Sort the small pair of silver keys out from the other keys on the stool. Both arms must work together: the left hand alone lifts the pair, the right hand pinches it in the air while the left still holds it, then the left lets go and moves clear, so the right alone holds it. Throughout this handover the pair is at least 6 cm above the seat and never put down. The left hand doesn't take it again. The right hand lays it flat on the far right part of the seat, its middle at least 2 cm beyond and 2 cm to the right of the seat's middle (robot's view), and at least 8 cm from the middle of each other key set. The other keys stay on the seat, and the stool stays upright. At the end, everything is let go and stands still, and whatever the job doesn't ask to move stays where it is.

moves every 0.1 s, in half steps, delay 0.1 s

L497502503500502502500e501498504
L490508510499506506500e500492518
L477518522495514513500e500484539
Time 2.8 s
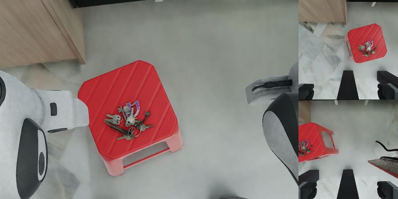C579 R566683282499600498599501510078e577595169 L440681269498600500599502512079e454595154

L462532537492524521500e500474569
L448550552488536528500e498466604
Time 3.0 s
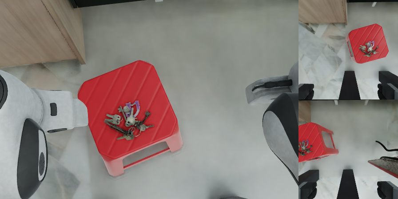C579 R566683282499600498599501510078e577595169 L439681269495600500599505509079e454595155

L440568569483546531500e495460638
L437586585477556532500e491460670
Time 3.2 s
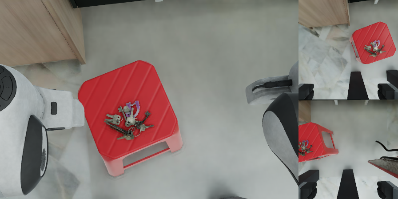C579 R566683282499600498599501510078e577595169 L435684272488599500599512501079e454593160

L439604593473566531500e481466694
L446624601469576528500e471480713
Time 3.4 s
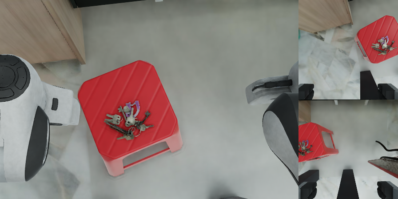C579 R566683282499600498599501510078e577595169 L430689276478598498597521487079e454591169

L458644603466584524500e461496723
L472664602464590517500e451516729
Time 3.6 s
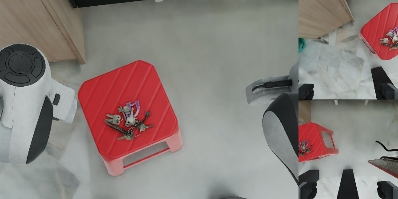C579 R566683282499600498599501510078e577595169 L426696283469595497590528467079e452589182

L488682596463596511500e441538729
L506698585463600502500e434560723
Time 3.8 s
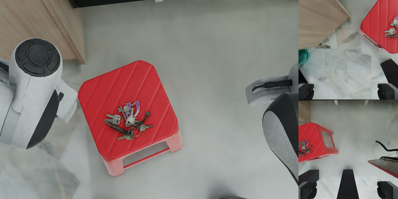C579 R566683282499600498599501510078e577595169 L424707289463593497579529445079e449589196

L524710569465602493500e426580711
L544716552467600483500e420598696
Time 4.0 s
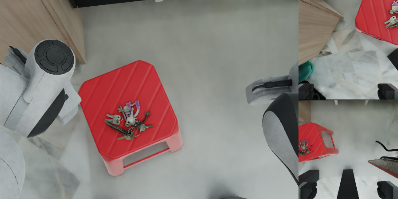C579 R566683282499600498599501510078e577595169 L425720294461592498561525425079e445593211

L560714533469598475500e415614678
L576708516472594469500e415624658
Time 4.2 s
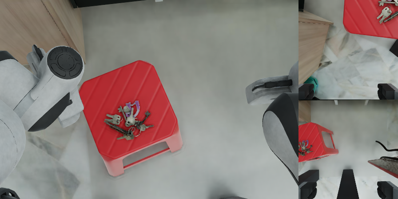C579 R566683282499600498599501510078e577595169 L428735297464593500540516410079e440599224

L588694500477590464500e418630636
L595678487482582461500e423632614
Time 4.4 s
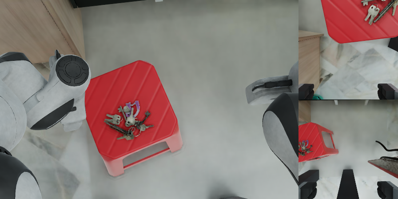C579 R566683282499600498599501510078e577595169 L434750297471596501518507402079e435607235

L594656479486572460500e429628595
L589632474489562463500e437618575
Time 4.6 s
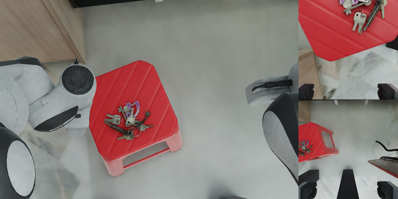C579 R566683282499600498599501510078e577595169 L441762295480598501498501400079e430615243

L581606476495552466500e447604556
L565580481498540473500e456584542
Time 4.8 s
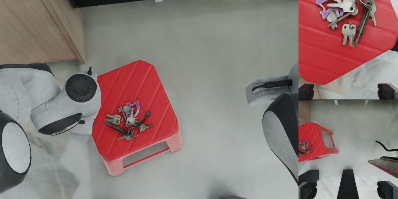C579 R566683282499600498599501510078e577595169 L447772292489599500483498401079e426623249

L545554491498528479500e468562526
L525532499501518488500e476538515
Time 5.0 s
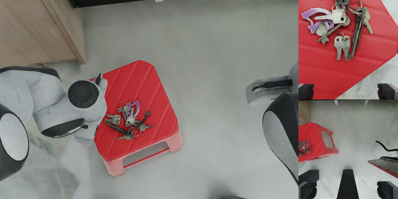C579 R566683282499600498599501510078e577595169 L452777290496600500474499403079e424628251

L511516506502512492500
L505508507501508496500
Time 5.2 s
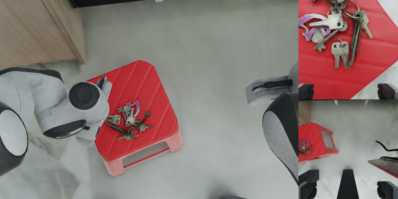C579 R566683282499600498599501510078e577595169 L454779289498600499471499404079e422631253

L505506505501506496500
L503508503
